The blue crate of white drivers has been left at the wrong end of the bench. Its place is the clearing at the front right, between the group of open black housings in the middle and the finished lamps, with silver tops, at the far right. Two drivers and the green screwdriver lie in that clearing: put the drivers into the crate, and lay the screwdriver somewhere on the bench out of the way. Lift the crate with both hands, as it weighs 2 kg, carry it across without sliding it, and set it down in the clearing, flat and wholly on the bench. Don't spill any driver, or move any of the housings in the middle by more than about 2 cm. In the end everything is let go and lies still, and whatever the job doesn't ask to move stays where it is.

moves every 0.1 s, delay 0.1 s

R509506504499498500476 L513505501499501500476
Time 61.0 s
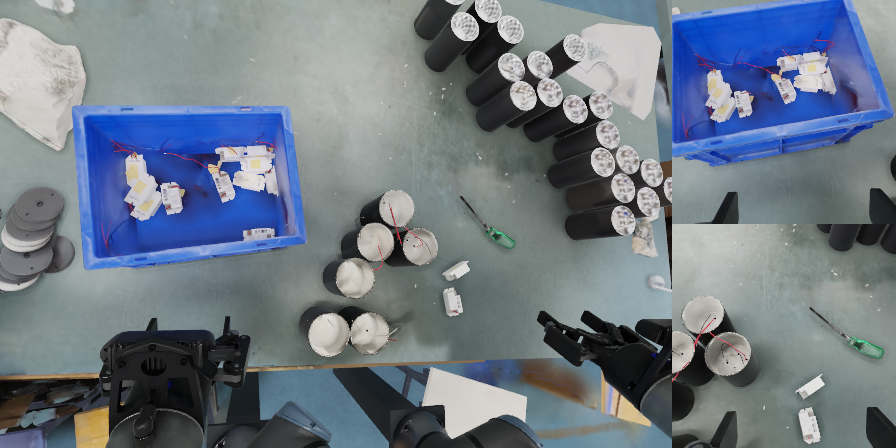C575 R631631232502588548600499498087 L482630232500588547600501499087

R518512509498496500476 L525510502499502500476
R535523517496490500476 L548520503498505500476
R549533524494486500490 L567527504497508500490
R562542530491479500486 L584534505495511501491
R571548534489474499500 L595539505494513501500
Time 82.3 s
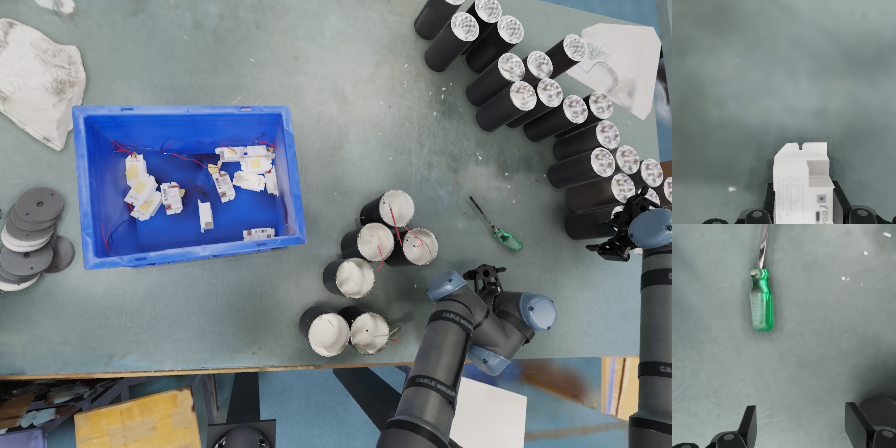C575 R717684271500600500554500584064 L643733229501600500599499516039

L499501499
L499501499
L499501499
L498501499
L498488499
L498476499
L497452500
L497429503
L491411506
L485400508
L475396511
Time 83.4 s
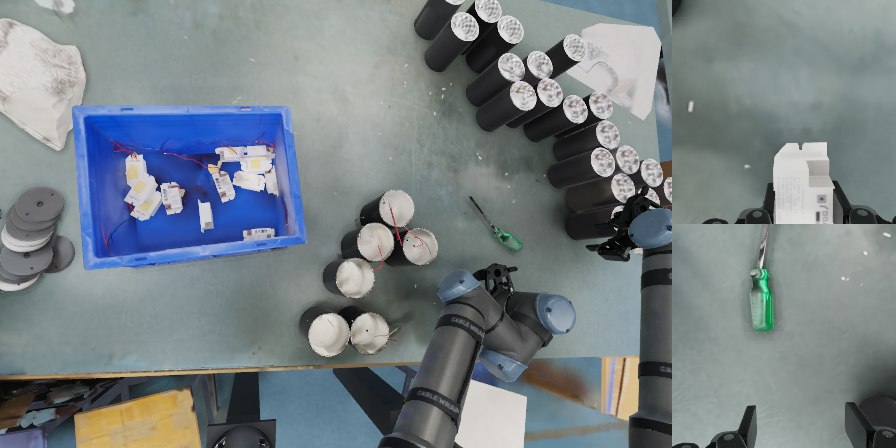C575 R718684272500600500554500584064 L642717230500600500599500516039

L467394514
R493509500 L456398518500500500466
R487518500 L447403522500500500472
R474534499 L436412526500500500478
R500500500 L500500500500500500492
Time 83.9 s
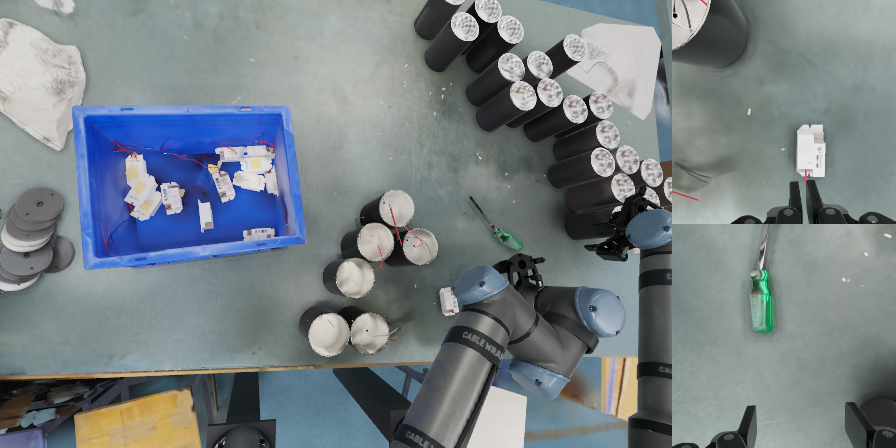C575 R716687272500600500554500584064 L630687234500600500599500516000

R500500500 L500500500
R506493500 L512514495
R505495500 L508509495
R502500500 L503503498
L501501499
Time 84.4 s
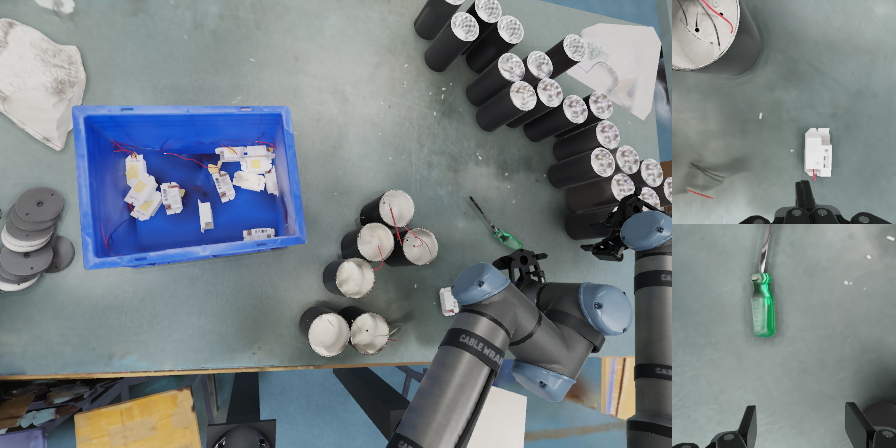C575 R716686272500600500554499584064 L630687235500600500599500516000

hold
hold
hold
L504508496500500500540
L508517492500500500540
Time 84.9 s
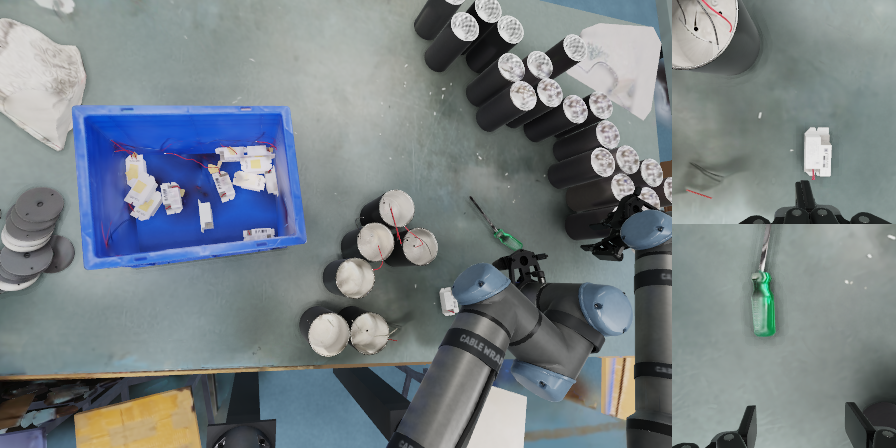C575 R716687272500600500554500584064 L630687235500600500599500516000

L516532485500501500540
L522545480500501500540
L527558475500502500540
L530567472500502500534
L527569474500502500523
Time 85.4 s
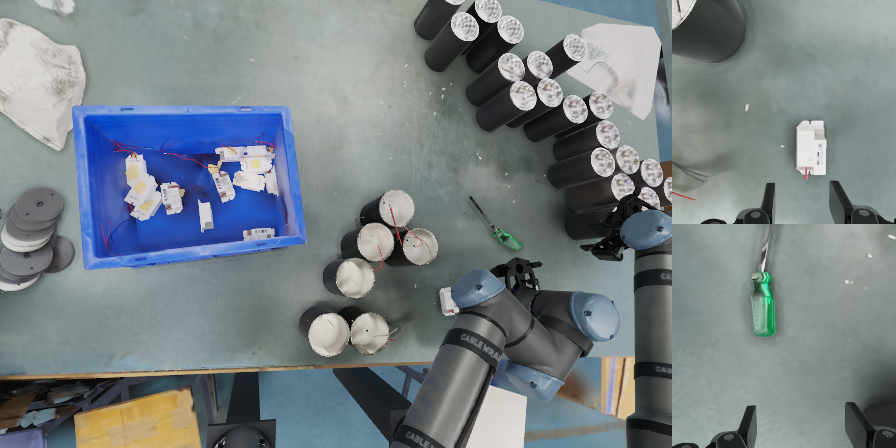C575 R716687272500600500554500584064 L636699229500600500599500515040

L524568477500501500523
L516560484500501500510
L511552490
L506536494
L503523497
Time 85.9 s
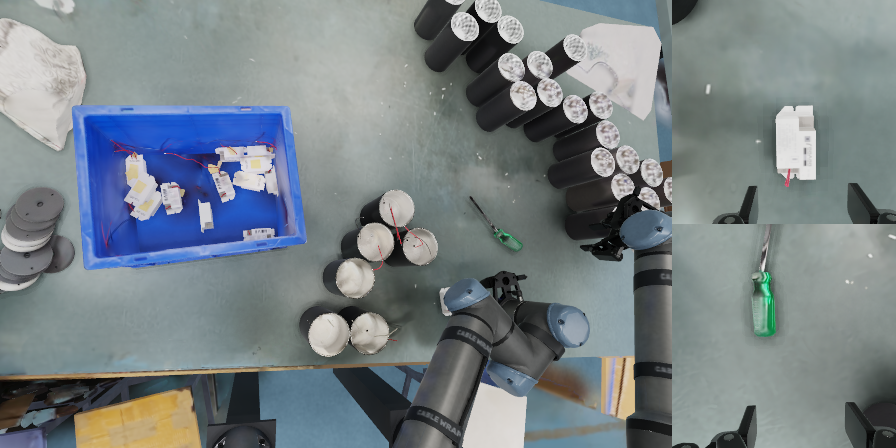C575 R716687272500600500554500584064 L642717224500600500599500514064

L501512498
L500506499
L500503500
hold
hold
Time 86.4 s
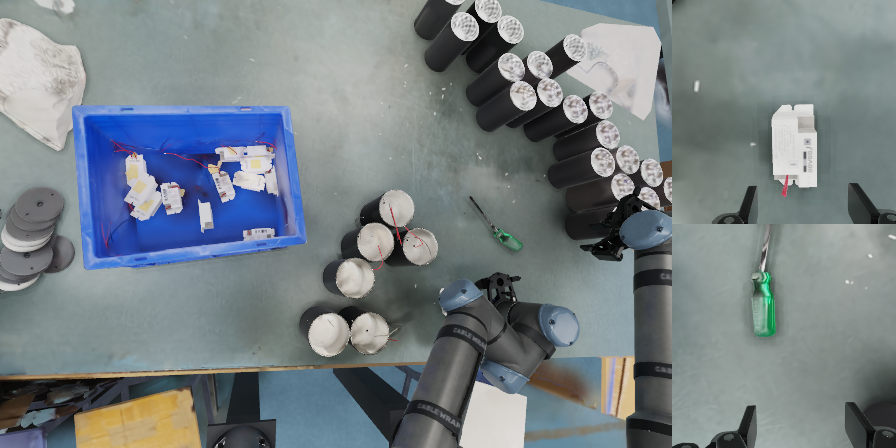C575 R716687272500600500554500584064 L642721224500600500599500514064

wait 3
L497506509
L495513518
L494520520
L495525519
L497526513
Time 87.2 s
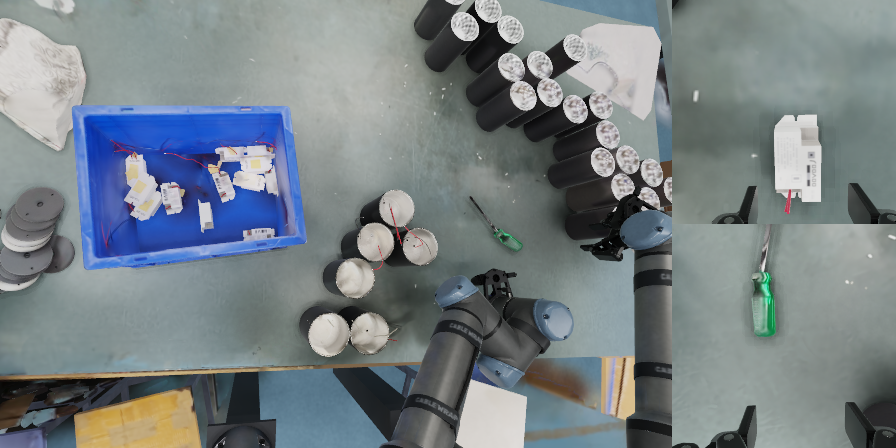C575 R716687272500600500554500584064 L641724227500600500599500514064

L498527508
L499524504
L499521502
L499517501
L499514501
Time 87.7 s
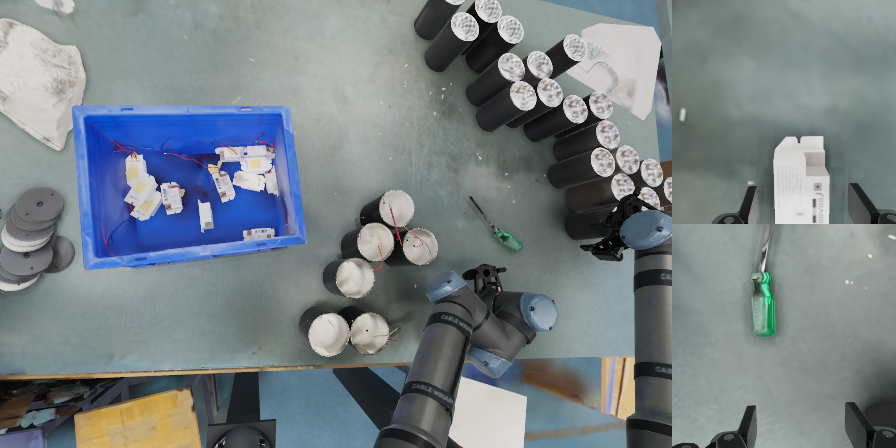C575 R716687272500600500554500584064 L640731229500600500599500514064

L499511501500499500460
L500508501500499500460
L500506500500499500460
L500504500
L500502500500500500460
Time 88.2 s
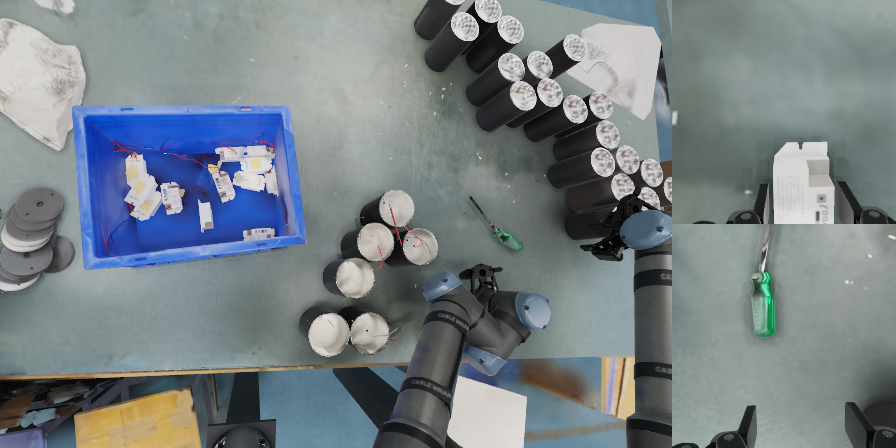C575 R716687272500600500554500584064 L640733229500600500599500514039

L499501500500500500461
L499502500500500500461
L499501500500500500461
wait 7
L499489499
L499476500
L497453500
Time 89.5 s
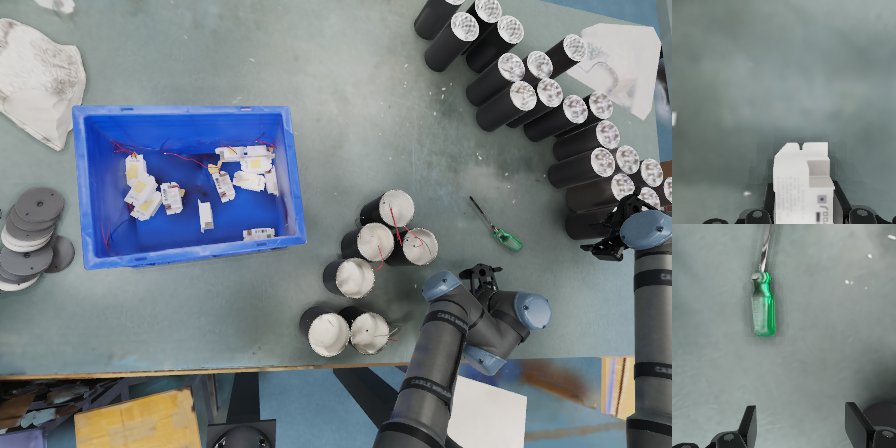C575 R716687272500600500554500584064 L640733229500600499599500515038

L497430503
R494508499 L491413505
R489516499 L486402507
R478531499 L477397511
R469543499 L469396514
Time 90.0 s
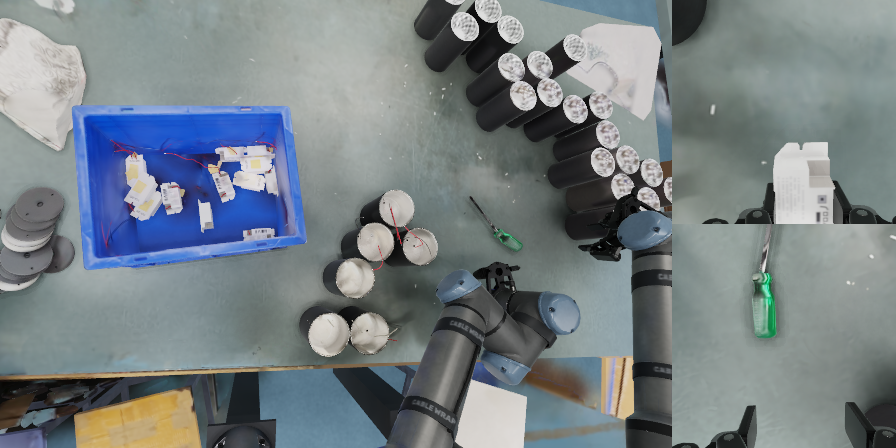C575 R714689272500600500554500584064 L638711230500600499599500514038

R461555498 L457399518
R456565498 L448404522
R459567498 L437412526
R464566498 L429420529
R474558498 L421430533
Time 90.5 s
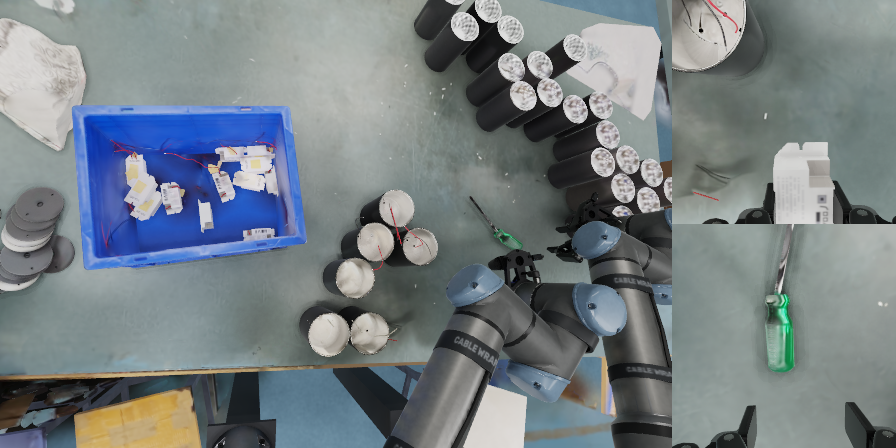C575 R703706271500600500554500584064 L623683236500600499599500514038

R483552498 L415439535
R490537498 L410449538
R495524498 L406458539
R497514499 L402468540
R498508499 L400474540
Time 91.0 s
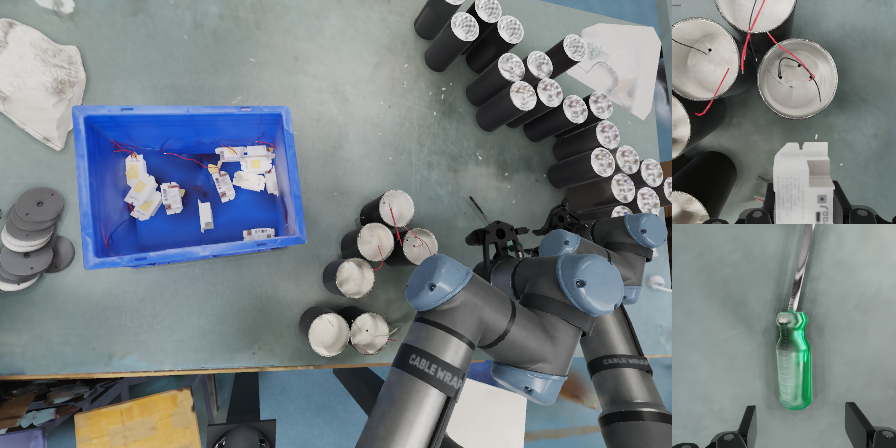C575 R699718271500600500554499584064 L597666247500600500599500514038

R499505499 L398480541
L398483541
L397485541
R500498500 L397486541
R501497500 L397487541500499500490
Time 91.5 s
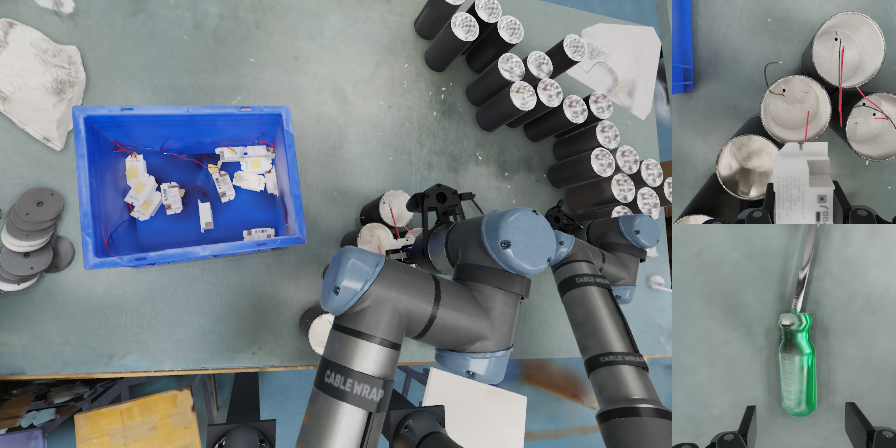C575 R698720270500600500554500584064 L566661259500600500599500514038

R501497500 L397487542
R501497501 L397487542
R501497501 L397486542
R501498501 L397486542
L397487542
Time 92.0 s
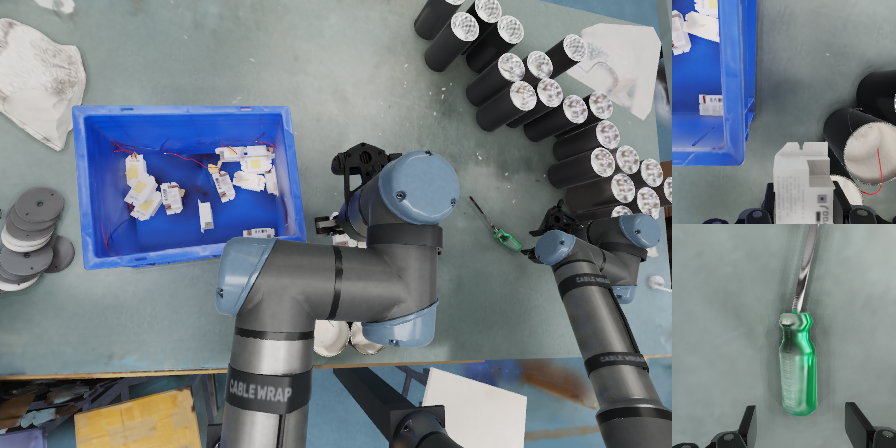C575 R699720270500600500554500584064 L535657271500600499599500515038

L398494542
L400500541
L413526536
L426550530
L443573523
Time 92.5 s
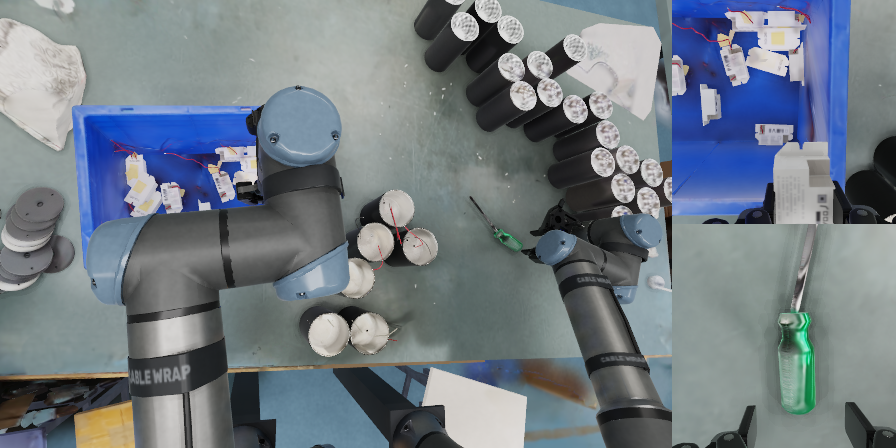C575 R699719271500600500554500584064 L506659282500600500599500515038

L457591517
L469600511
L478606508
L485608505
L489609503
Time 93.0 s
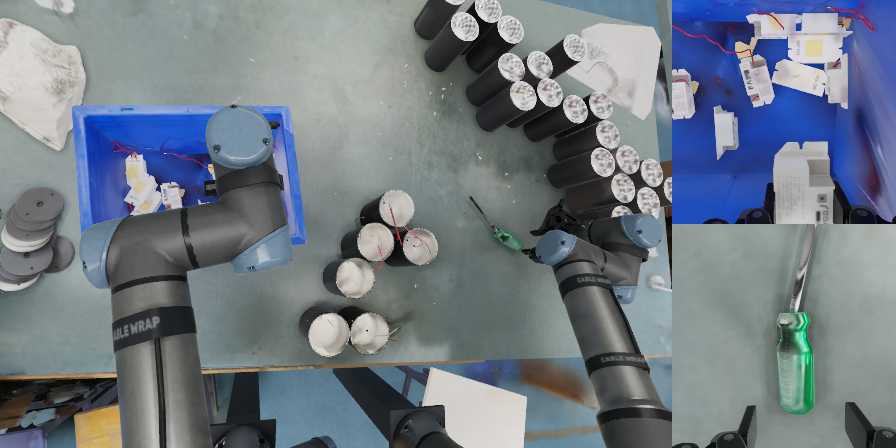C575 R699719271500600500554500584064 L495687287500600500599500515039

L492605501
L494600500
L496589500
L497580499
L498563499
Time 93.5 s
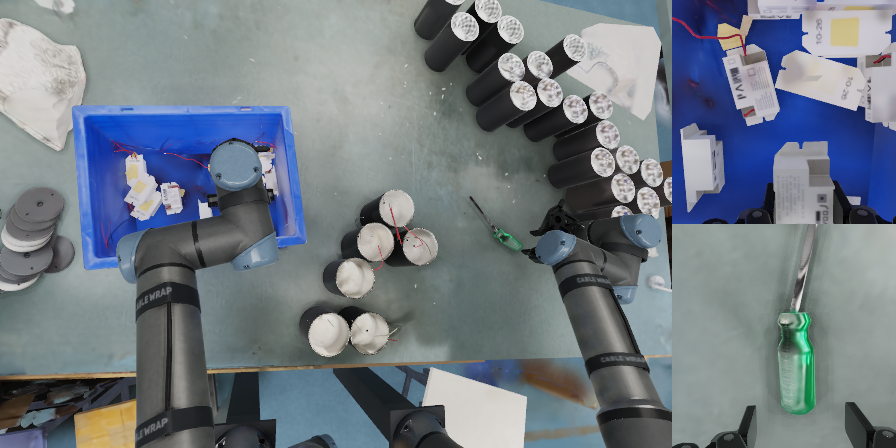C575 R699719270500600500554500584064 L493717287500600500599500515039

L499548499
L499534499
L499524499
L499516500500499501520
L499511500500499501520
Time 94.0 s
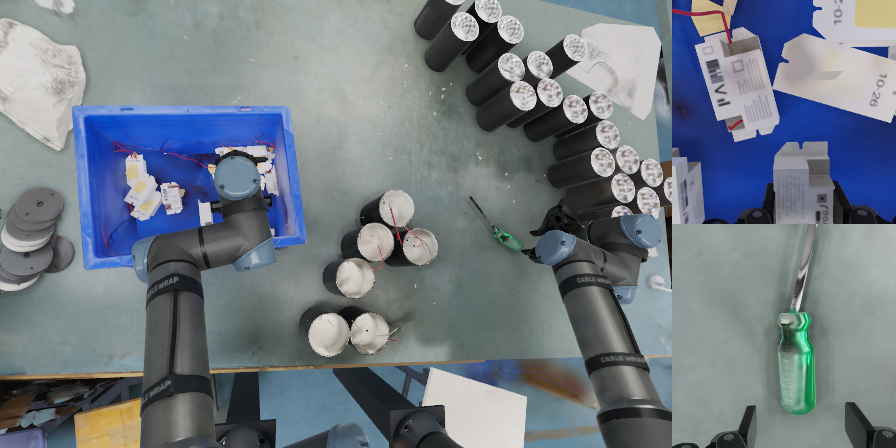C575 R699719270500600500554500584064 L493729287500600500599500515039

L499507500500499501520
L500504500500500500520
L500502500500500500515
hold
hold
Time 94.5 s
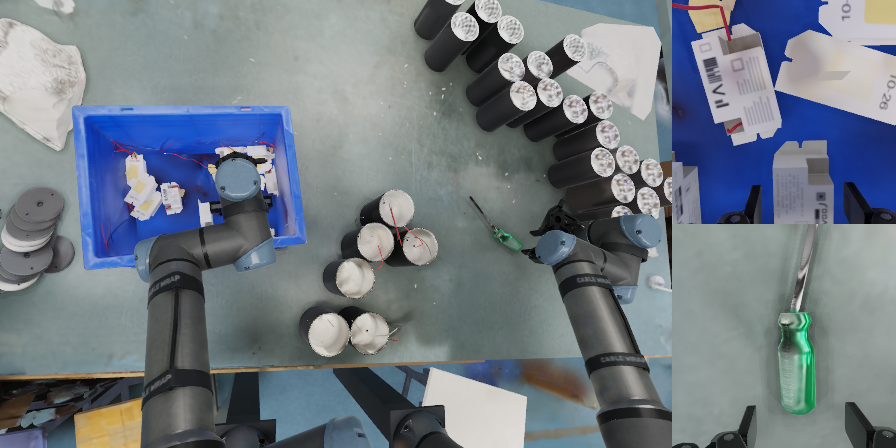C575 R699719270500600500554500584064 L493731287500600500599500516058

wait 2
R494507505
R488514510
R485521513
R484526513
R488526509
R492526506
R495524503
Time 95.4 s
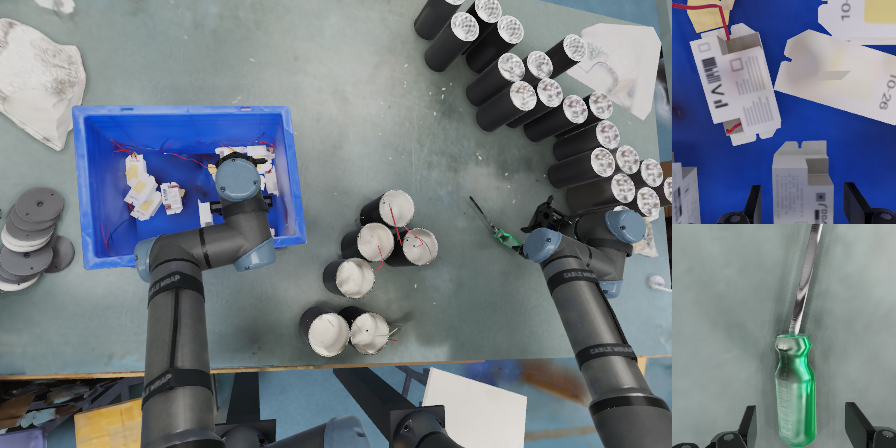C575 R695726274500600500554500584064 L493731287500600500599500516058

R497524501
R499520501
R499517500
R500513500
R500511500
